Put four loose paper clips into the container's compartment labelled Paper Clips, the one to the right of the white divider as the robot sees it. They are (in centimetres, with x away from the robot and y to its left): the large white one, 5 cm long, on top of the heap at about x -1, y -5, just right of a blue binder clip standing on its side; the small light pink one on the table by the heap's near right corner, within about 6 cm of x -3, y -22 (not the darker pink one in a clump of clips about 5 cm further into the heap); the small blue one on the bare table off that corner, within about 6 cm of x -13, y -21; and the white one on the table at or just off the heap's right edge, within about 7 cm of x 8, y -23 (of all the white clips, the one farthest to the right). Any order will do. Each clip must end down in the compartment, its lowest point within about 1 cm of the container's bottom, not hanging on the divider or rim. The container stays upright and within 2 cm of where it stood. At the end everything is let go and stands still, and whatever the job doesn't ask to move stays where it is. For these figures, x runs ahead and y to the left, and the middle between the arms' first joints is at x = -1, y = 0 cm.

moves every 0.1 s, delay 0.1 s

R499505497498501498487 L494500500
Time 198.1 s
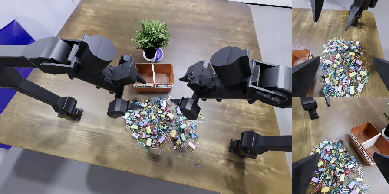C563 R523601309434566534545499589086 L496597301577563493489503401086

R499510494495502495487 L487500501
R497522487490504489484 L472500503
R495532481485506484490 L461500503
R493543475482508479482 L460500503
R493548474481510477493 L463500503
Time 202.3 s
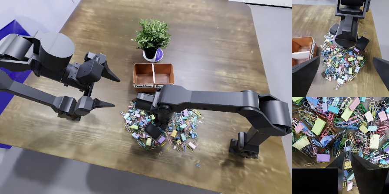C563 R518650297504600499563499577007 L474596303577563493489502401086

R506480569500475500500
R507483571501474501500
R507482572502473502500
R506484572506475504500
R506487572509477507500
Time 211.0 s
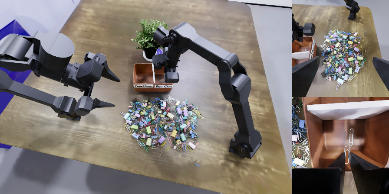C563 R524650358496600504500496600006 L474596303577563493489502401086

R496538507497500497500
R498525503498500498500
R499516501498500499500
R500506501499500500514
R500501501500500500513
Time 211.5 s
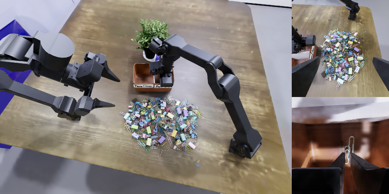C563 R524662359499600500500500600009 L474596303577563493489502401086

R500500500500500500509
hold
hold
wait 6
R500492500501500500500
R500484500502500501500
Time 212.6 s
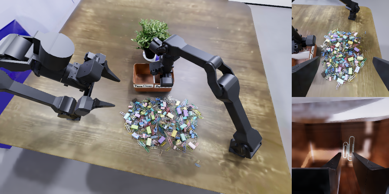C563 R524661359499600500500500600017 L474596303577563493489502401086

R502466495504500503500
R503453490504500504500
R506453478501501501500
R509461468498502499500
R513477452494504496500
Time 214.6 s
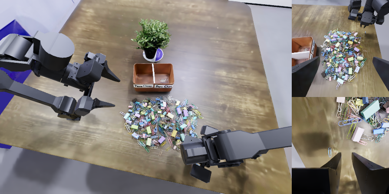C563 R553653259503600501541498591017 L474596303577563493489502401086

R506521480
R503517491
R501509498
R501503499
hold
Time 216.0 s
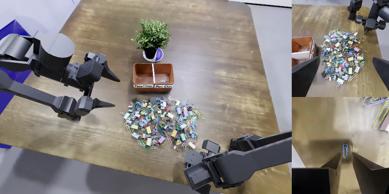C563 R556665251503600502544497590017 L474596303577563493489502401086

R500509499
R500504500500500500494
R501502501500500499494
R501502500500500499492
R501502501501500499495
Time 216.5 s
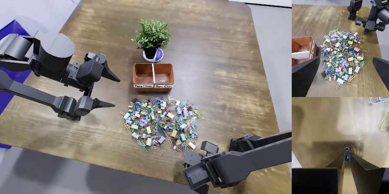C563 R555668250502600500545499589007 L474596303577563493489502401086

R502501501501500500495
R501501501
R502502502
R502502502
R502502501500500499504
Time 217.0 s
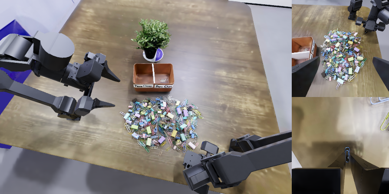C563 R555668250502600500545499589005 L474596303577563493489502401086

R502502501
R502502502
R502502502
R501501501
R502502502
R501502502
R502502501
R502501501
R502502502
R502502502
R502502501
R502502502
R502502502
R501501501
R502502502
R502502501
R501493501
R501484501
R498469504501499500500
R497459508500498500500
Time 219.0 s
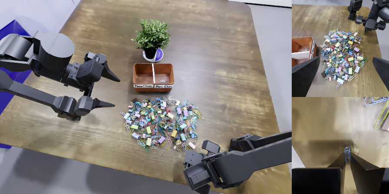C563 R555664250503600501545498589005 L474596303577563493489502401086

R492459525500496500500
R489465540500495500500
R484475555500493500500
R482482564500492500500
R481487568500491500500
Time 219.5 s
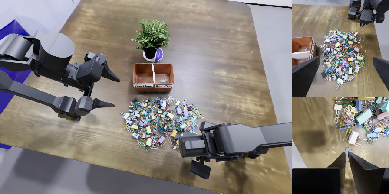C563 R549647268503600500538499593005 L474596303577563493489502401086

R481488568500490500500
R481488568500489500500
R481488569500489500500
R480488568500490500500
R480488568500490500500
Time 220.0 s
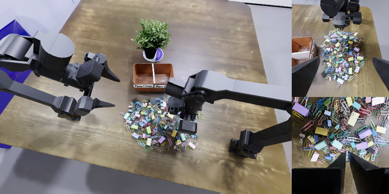C563 R539641301503600498521502598005 L474596303577563493489502401086

R481488568500490500500
R481489569500490500500
R481492568503491502500
R481495568505493504500
R483508560505494504500
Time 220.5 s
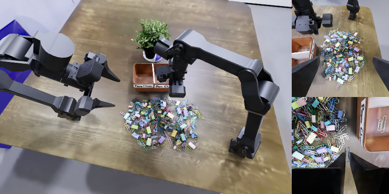C563 R528637339500600500505500600005 L474596303577563493489502401086

R485519552504495504500
R489535537501497501500
R491544528
R495543514498500497500
R498537507497500497500
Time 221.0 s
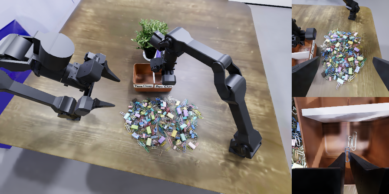C563 R524652356498600501501499600005 L474596303577563493489502401086

R499524502497500498500
R500516500
R500507501499500499514
R500503500500500499512
R499500500500500500508
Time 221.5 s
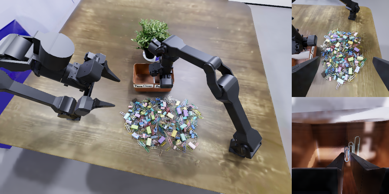C563 R524661357501600498501502600014 L474596303577563493489502401086

hold
hold
hold
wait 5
R500491499501500501500
R500483499502500502500
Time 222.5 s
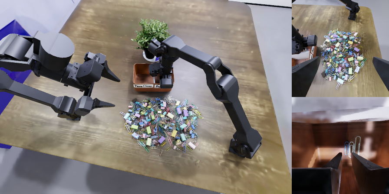C563 R524661357501600498501502600015 L474596303577563493489502401086

R502464494503500503500
R505451488504500504500
R509453476502497501500
R514464465498494498500
R521483450495488495500
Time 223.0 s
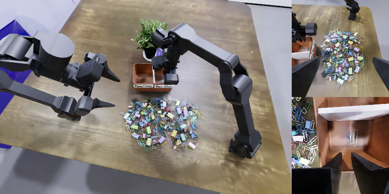C563 R526641349498600501497499600015 L474596303577563493489502401086

R526495440495485495500
R527508434497481497500
R527514433499479499500
R528518434500478500500
R527517433500477500500
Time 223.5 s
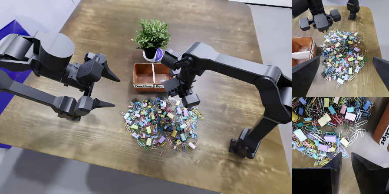C563 R540642320503600496469504595015 L474596303577563493489502401086

R527517433500477500500
R528518433500478500500
R527520435500480500500
R526522436500482500500
R522525448500487500500
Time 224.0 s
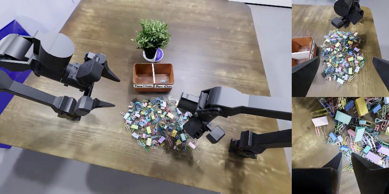C563 R554650286504600498436504577015 L474596303577563493489502401086

R517527460500491500500
R509523478500496500500
R504517490
R501508498
R501503499
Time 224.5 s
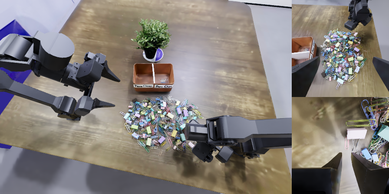C563 R561660273504600499428504570015 L474596303577563493489502401086

hold
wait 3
R498507501
R496513501
R497516500
R498516500
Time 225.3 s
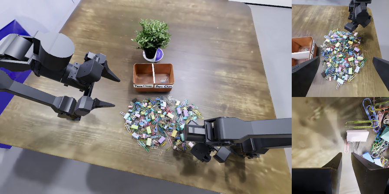C563 R560664273504600499428504570015 L474596303577563493489502401086

R499512500
R500508500
R501504500500500500495
R501501500500500500495
R501502500500500500493
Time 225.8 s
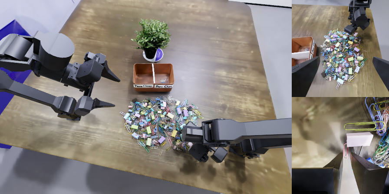C563 R559668273503600499428502570007 L474596303577563493489502401086

R502502499500500500495
R502501499500500499495
R502502499
hold
R502501499
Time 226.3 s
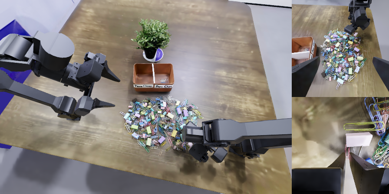C563 R559668273503600500428502570005 L474596303577563493489502401086

R502501499499500499504
R501502499
R501501500
hold
R501501499
R501501499
hold
R505498503
R509494506
R506479506500501500500
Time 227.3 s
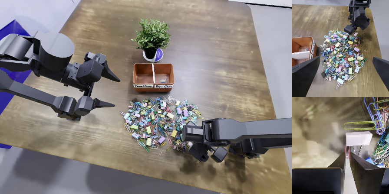C563 R561667274503600499429503570005 L474596303577563493489502401086

R503468503
R495461512500505501500
R491461521500508500500
R482465539501512500500
R477472550500515500500
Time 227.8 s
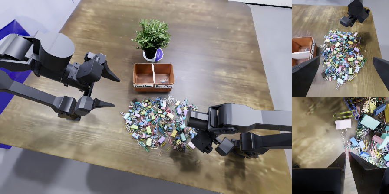C563 R558650282504600498437504577005 L474596303577563493489502401086

R472479559500519501500
R472483561500520500500
R471485563500521500500
R472486563500521500500
R472486563500521500500
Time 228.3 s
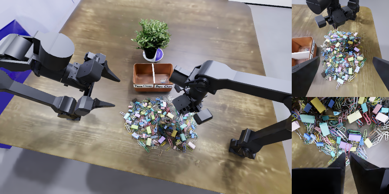C563 R544642310503600497463504593005 L474596303577563493489502401086

R471486562500520500500
R471489562501518502500
R472493562502517503500
R476506554503512503500
R479517545503509503500
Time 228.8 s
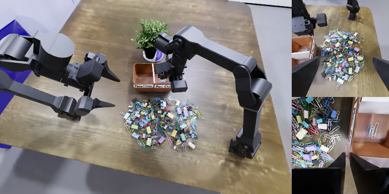C563 R529639341500600498495502600005 L474596303577563493489502401086

R484533533501504501500
R488541525
R494540514498500497500
R497534506497500496500
R498522502497500497500
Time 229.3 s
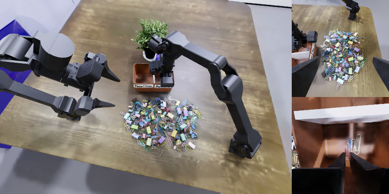C563 R523657354502600497501503600005 L474596303577563493489502401086

R500514500
R499506500499500500514
R500503500500500500512
R500499500500500500508
hold
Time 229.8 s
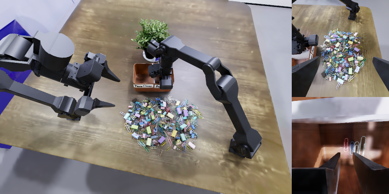C563 R523661354503600496501504600017 L474596303577563493489502401086

hold
hold
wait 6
R500494500502500501500
R500487500503500502500
R500470500505500504500
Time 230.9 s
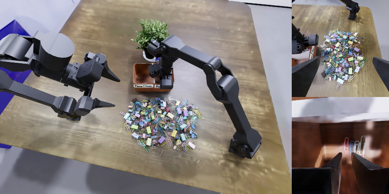C563 R523659354502600497501503600015 L474596303577563493489502401086

R500457500507500506500
R503455497506500506500
R505460494504500504500
R506474494
R505484494
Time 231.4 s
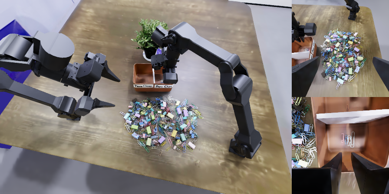C563 R524641353494600505501495600015 L474596303577563493489502401086

R503494497
R501498499
hold
hold
hold
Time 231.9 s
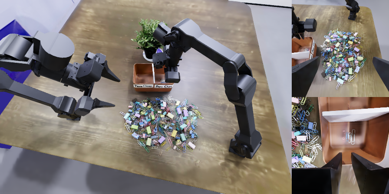C563 R525638352494600506501495600015 L474596303577563493489502401086

hold
hold
hold
hold
hold
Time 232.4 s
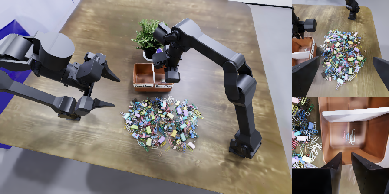C563 R525638352494600505501495600015 L474596303577563493489502401086

hold
hold
hold
hold
